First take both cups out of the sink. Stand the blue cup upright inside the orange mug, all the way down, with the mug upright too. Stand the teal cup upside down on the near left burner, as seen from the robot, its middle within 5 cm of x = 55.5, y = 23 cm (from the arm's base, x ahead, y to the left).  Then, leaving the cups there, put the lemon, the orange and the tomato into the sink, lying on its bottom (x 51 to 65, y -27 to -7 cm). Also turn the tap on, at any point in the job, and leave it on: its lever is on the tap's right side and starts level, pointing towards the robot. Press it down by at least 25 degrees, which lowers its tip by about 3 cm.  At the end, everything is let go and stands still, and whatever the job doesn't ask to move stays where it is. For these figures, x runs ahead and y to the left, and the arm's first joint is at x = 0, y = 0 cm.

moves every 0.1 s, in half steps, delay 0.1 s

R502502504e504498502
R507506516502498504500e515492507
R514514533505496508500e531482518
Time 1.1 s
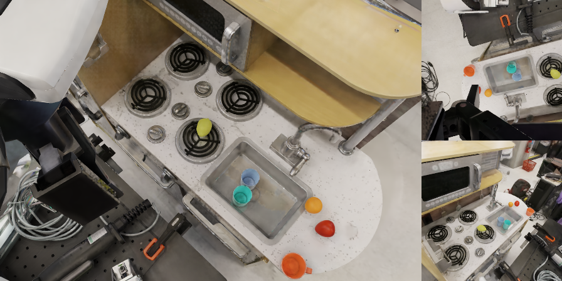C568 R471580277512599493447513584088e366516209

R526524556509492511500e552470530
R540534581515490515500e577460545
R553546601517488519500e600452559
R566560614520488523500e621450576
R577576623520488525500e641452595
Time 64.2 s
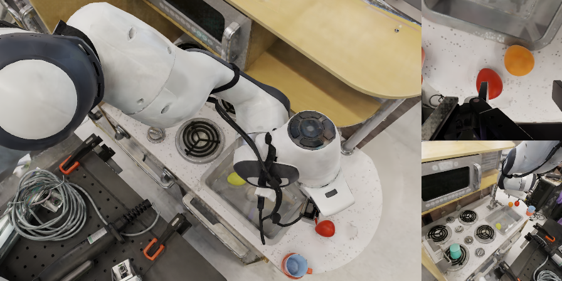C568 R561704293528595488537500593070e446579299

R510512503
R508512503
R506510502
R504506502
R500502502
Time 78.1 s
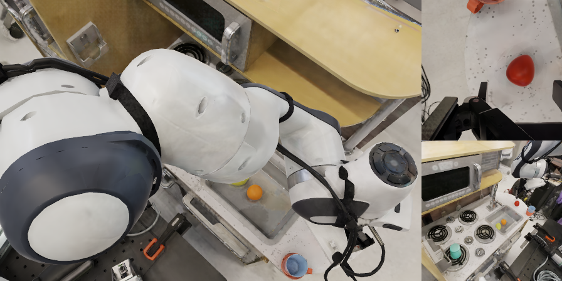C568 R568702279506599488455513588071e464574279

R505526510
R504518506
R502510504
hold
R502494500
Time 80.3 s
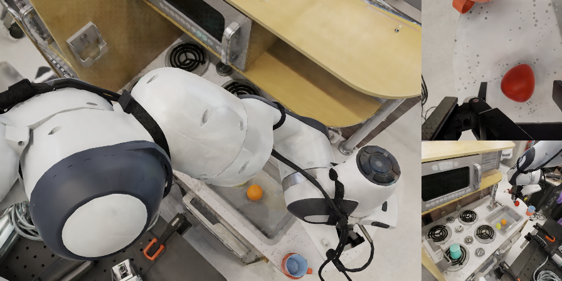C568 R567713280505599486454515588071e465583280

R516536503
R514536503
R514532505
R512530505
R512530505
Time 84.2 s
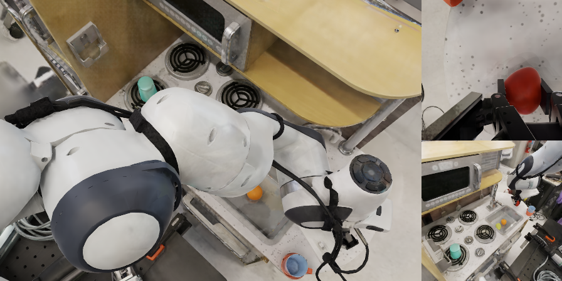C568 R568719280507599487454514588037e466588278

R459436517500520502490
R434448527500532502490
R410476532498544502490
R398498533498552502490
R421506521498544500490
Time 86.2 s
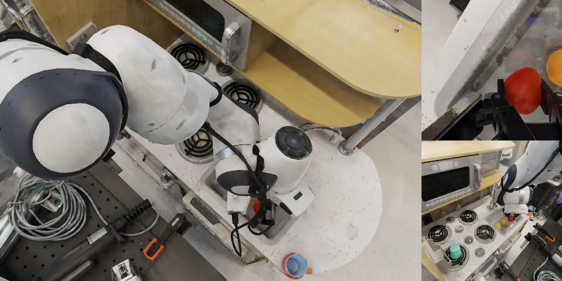C568 R531729293495599484506516599037e451582295

R537540510503508492490
R537540510503508492490
R535538510503508492490
R535532508503508492490
R535528508503508492490
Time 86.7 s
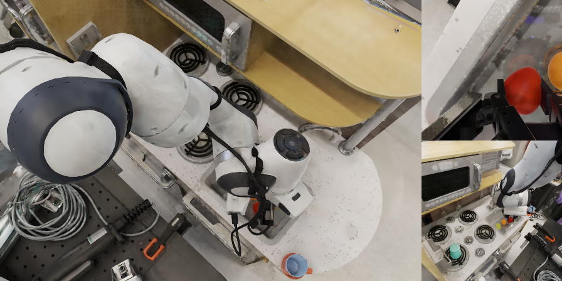C568 R531733294496599484507516598037e451585295

R535522508503508492490
R533520508504508494490
R533520508504508494490
R533520508504508494490
R531518508504506494490
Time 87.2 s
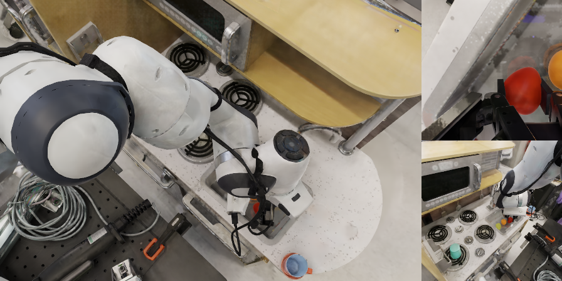C568 R532734293496599485509516598037e452587295

R525512508504502494490
R517506511
R509498511
R503496510
R498494506
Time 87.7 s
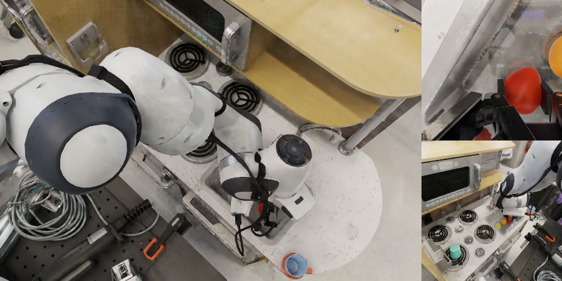C568 R536736294499599486511514598037e453591294

R496494500
R494496498
R494496496
R494496496
R494496496
R494496496
R494496496
R494496498
R496496498
R496494500
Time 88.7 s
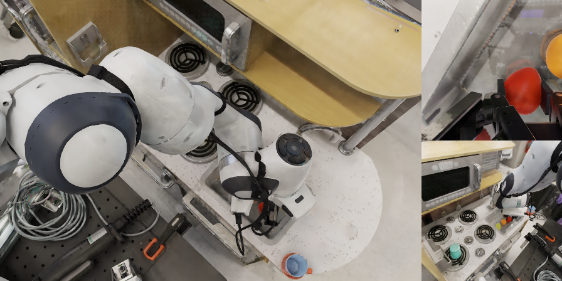C568 R536736295499599486511514598037e453590294

R498494500
R500494500
R500494500
hold
hold
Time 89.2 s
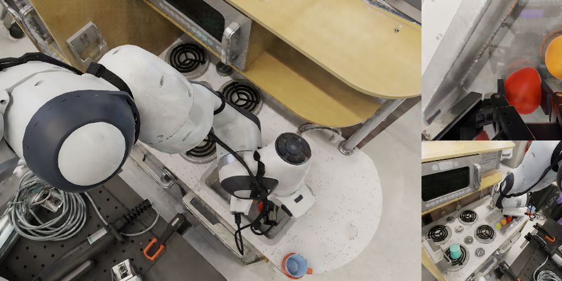C568 R535735295499599486511514598037e453590294

hold
hold
hold
R500502500500500502534
R500502500500500502534
R500502500500500502534
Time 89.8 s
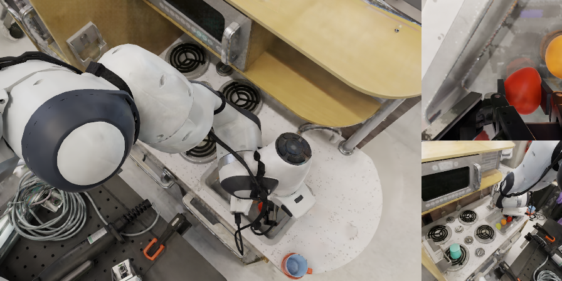C568 R535735294499599486511514598045e453590294

R500502500500500502525
R500502500500500502516
R500502500500500502507
hold
hold
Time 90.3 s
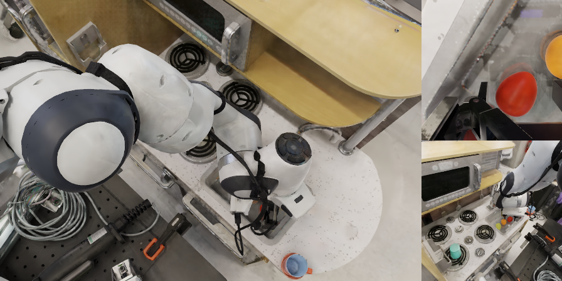C568 R535735294499599486511514598070e453590294

hold
hold
hold
R504502502
R504500502
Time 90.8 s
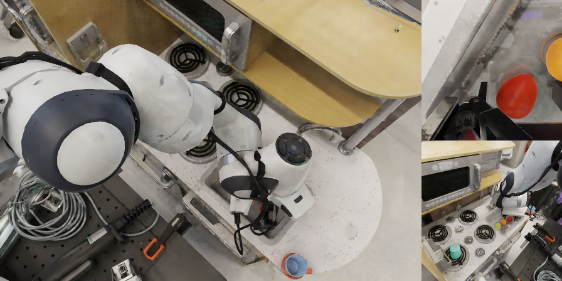C568 R535735294498599486511514598070e453588294

R506456502
R506412502500502498500
R507384508504506498500
R499368510508512497500
R491384515514522497500
R487406517520530495500
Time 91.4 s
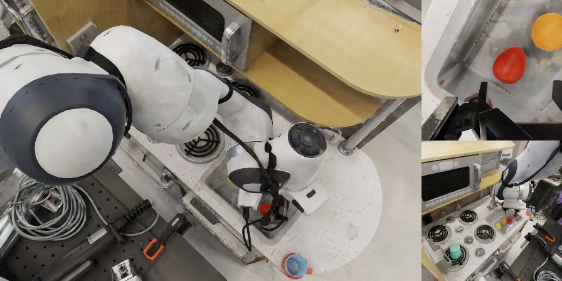C568 R541720297500600490516509598070e452580294

R489432521524538492500
R496450522525544490500
R504462526527548488500
R510466529527550486500
R512466531529552486500
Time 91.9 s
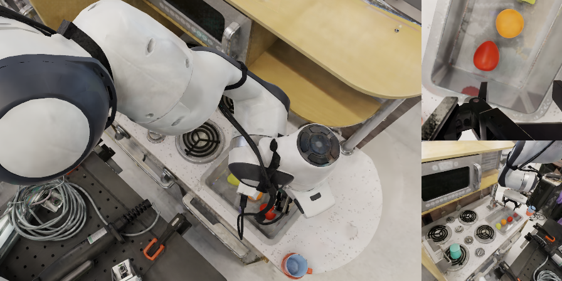C568 R543710303504600507538492592070e452570292

R514464531529554484500
R510488525525546486500
R505514518519540489500
R498536506512528493500
R496546498504518496500
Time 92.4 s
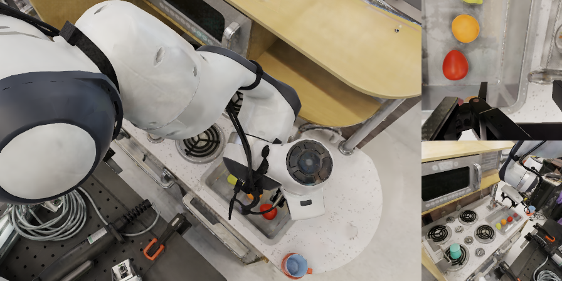C568 R546709309513597521558475577070e454567289

R500548494500510496500
R506540494498506494500
R510538497498506494500
R510534497497504492500
R510534497497504492500
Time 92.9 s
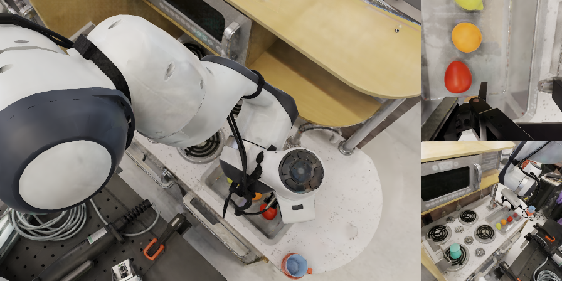C568 R544714308513597521560475576070e456570288

R510534495497504492500
R510536495498504494500
R510536495498504494500
R510530495498504494500
R510524495498504494500
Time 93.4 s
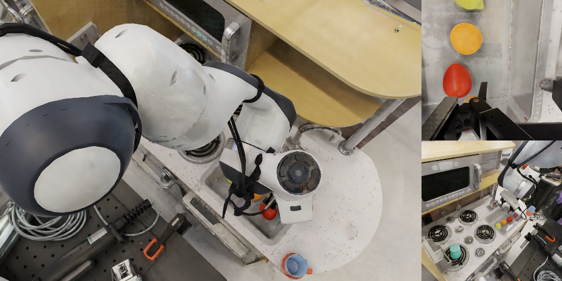C568 R545718308513597521561475575070e457573288

R508518495497504492500
R508514495497504492500
R506514496498502494500
R506514494498502494500
R506514494
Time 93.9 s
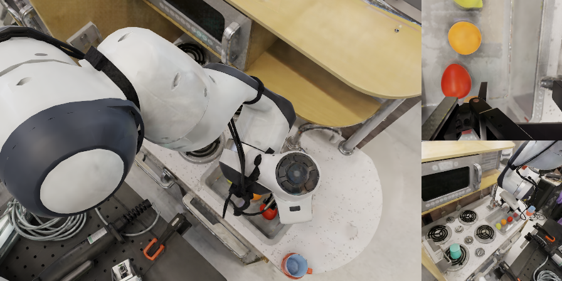C568 R545719308514597521561475575070e457575288

R504510496
R502506498
hold
hold
R500496502
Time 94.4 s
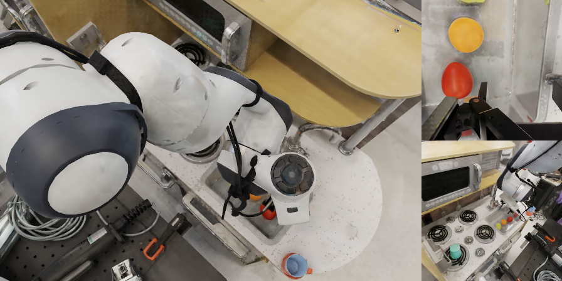C568 R546720308516597520561474575070e458576288

hold
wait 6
R496456498
R494414496
R483378493
R467352484
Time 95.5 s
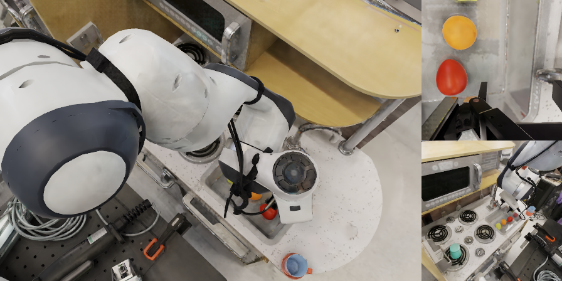C568 R548714308518596521561472574070e456571288

R442344478496498506500
R424346473497498508500
R426390475497500510500
R434432478499502510500
R447470482499502510500
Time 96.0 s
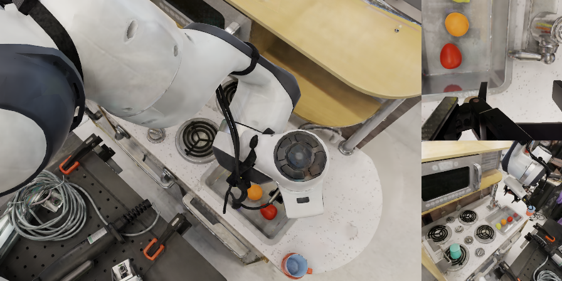C568 R545691307520596521559471575070e450554287

R461490483497502510500
R469498486497502508500
R475496492497500508500
R482492495498502506500
R490488499
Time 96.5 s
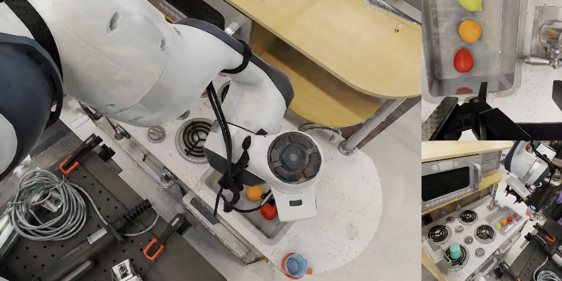C568 R540691305517597520560474576070e448550286

R496490500
R498494500
hold
hold
R502504500
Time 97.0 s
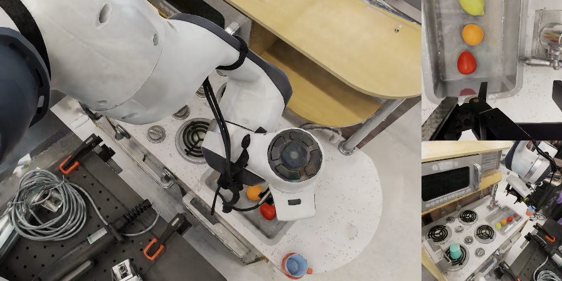C568 R539689305516597520561474575070e446548286

R504502500
R504502502
R504502502
R504502502
R504502502
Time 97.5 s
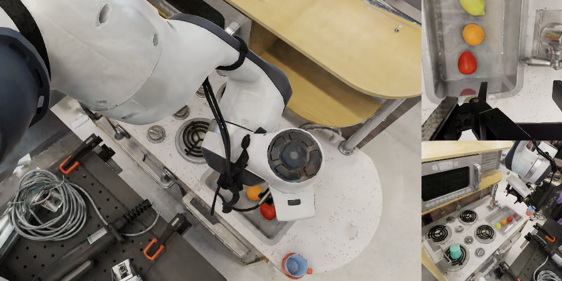C568 R539690305516597520561475575070e446548286

R504502502
R504502502
R504502502
R504502502
R504502502
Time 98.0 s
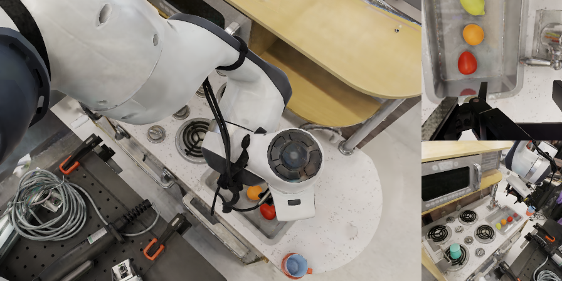C568 R539690305516597520561475575070e446548286

R504502502
R504502502
R504502502
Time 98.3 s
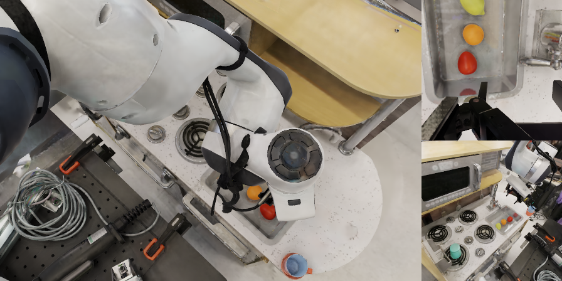C568 R539689305516597520561475575070e446548286

R504502500
R502504500
R502504500
R502504498
done
